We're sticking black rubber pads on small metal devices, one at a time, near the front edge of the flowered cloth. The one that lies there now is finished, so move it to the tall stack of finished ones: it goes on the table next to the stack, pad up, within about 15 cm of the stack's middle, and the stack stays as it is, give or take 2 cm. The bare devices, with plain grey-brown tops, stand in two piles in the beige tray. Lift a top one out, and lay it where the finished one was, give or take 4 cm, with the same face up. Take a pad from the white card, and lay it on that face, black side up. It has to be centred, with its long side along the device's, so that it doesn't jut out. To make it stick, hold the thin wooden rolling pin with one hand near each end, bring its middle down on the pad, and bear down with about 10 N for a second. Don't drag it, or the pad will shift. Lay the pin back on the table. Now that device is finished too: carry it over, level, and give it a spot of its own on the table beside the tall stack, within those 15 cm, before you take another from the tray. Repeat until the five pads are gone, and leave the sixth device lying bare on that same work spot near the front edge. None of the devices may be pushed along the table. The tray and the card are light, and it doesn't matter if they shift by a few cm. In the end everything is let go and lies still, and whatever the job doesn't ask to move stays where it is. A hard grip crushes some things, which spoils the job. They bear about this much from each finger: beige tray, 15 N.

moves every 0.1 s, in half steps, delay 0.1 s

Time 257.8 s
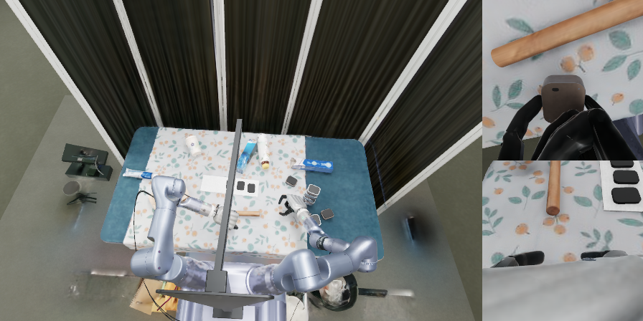C559 R553820373423564499502505600044e606732297 L491818354494599487592500461046e444715353

L539516475500538500490
L526512484503526499490
L516514490501514498490
L511520492500510500490
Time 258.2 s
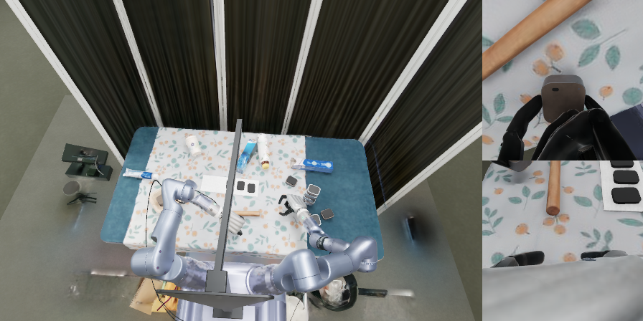C559 R553820373423564499502505600044e606732297 L497821350492599489582500442046e450720351

L509522491500510500490
L508516493500508500490
L504510496
L502510496
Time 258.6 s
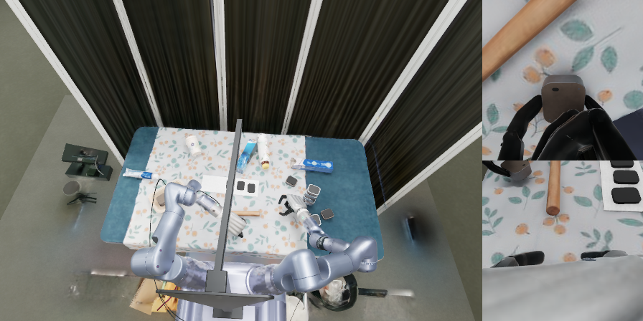C559 R553820373423564499502505600044e606732297 L499824349491599490578500438046e451725349

L501512498
L501514498
L501514498
L500508496
